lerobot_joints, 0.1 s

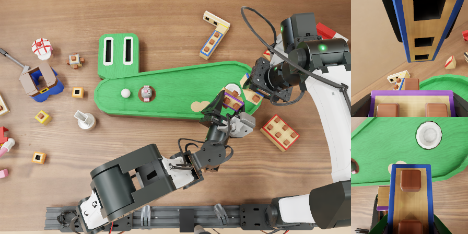R joints 5 92 88 -76 -20 28, 310 -164 209, 12 36 -92, -33 -86 -38, 31. L joints -66 116 44 73 -43 28, 299 -122 157, 93 -37 1, -33 -83 -45, 64. Camera 32 22 907, 28 1 -96, -1 -100 -1
{"right_j1.pos": 5.3, "right_j2.pos": 92.1, "right_j3.pos": 87.9, "right_j4.pos": -76.4, "right_j5.pos": -19.9, "right_j6.pos": 27.7, "right_grip.pos": 32, "left_j1.pos": -65.7, "left_j2.pos": 116.0, "left_j3.pos": 43.5, "left_j4.pos": 73.5, "left_j5.pos": -43.1, "left_j6.pos": 28.1, "left_grip.pos": 64}

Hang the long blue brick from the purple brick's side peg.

{"right_j1.pos": 5.3, "right_j2.pos": 92.2, "right_j3.pos": 88.9, "right_j4.pos": -76.9, "right_j5.pos": -22.9, "right_j6.pos": 27.7, "right_grip.pos": 19, "left_j1.pos": -65.5, "left_j2.pos": 113.9, "left_j3.pos": 43.5, "left_j4.pos": 72.8, "left_j5.pos": -43.4, "left_j6.pos": 29.3, "left_grip.pos": 51}
